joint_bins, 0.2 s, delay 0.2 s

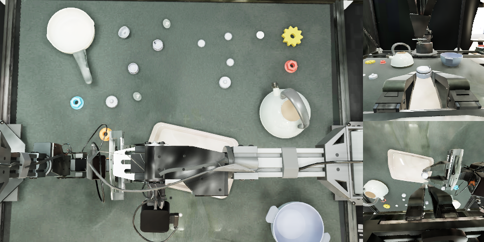R joints 0 33 -36 -1 93 -89, 6 39 171, 0 1 -100, 2 100 1, 3. L joints -2 27 59 -1 -90 1, 1 42 96, 1 -100 8, -100 -1 0, 24. Camera 7 17 856, 11 -3 -99, 0 -100 3

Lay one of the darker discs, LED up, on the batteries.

128 128 132 128 124 128 0 128 128 128 128 128 128 76
